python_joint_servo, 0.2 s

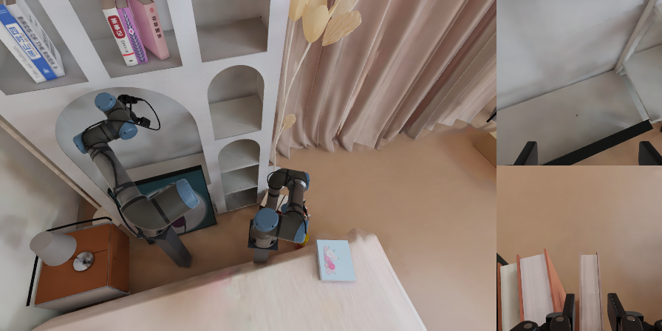R joints -98 -202 -90 43 59 54, 380 -635 273, 23 -57 -79, -93 -37 0, 32. L joints -46 -54 -111 -84 73 40, 373 375 1215, 46 1 -89, 2 -100 0, 88. Camera -476 -264 2142, 57 5 -82, 9 -100 0
right.servo_j([-1.715, -3.528, -1.567, 0.755, 1.037, 0.936])
right.gripper.move(0.032)
left.servo_j([-0.796, -0.943, -1.937, -1.474, 1.276, 0.697])
left.gripper.move(0.088)

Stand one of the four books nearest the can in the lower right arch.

right.servo_j([-1.724, -3.543, -1.538, 0.744, 1.041, 0.927])
